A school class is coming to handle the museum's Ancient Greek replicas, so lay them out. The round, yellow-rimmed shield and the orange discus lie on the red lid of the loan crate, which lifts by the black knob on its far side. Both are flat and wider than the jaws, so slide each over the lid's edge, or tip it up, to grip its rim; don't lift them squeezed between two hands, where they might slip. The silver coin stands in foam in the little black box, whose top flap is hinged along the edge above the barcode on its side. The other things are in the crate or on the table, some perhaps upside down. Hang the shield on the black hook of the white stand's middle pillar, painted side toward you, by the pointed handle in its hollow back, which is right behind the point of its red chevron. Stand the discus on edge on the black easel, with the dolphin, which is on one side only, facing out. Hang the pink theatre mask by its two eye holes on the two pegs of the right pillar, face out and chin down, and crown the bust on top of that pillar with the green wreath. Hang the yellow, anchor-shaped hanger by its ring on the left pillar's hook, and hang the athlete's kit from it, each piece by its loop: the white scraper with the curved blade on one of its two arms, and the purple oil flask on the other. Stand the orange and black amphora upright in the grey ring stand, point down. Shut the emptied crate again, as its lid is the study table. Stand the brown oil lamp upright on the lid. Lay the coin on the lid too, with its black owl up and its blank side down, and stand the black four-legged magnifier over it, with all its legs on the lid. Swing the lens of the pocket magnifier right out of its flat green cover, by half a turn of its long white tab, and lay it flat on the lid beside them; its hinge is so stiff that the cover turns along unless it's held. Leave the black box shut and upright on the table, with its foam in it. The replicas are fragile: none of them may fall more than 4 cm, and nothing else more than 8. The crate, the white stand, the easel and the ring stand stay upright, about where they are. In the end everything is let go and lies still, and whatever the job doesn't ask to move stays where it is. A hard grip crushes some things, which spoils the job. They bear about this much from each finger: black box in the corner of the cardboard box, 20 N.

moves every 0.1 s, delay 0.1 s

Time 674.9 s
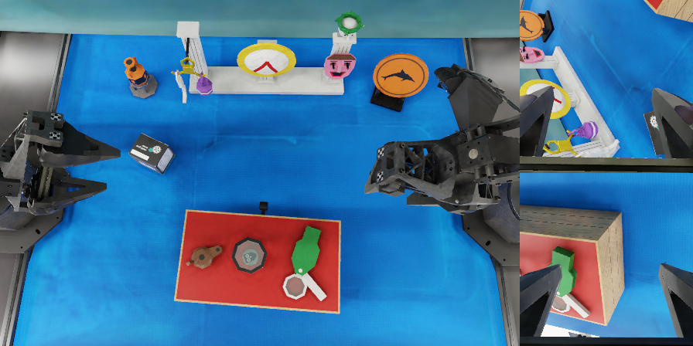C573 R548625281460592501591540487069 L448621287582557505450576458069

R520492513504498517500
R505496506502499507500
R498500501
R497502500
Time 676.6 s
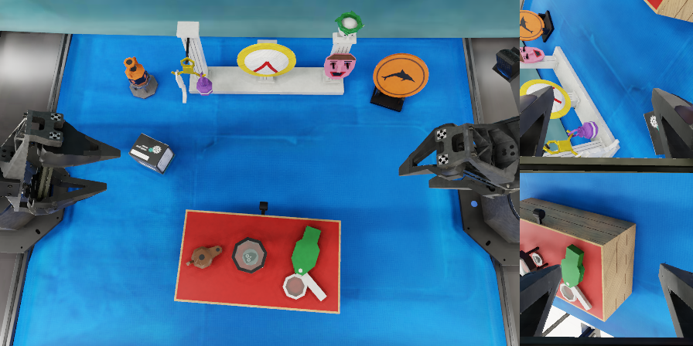C573 R555622286442582504581558493069 L448621287582557505450576458069

hold
hold
hold
hold
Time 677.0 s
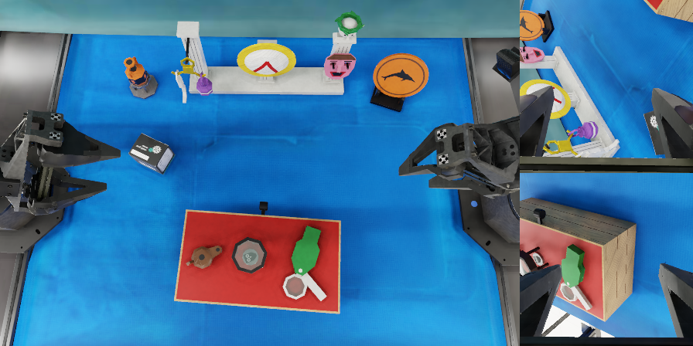C573 R555622286442581504581558493069 L448621287582557505450576458069

hold
hold
hold
hold
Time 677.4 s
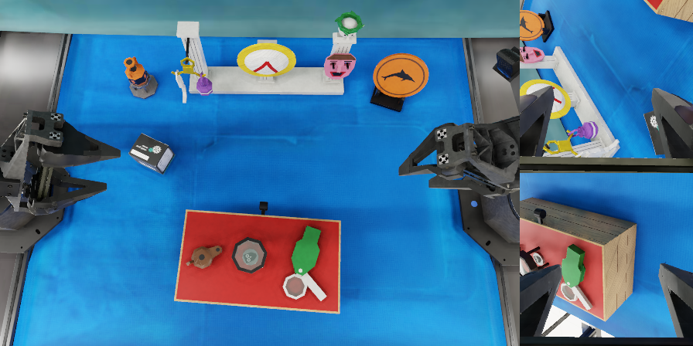C573 R554622286442581504581558493069 L448621287582557505450576458069

done
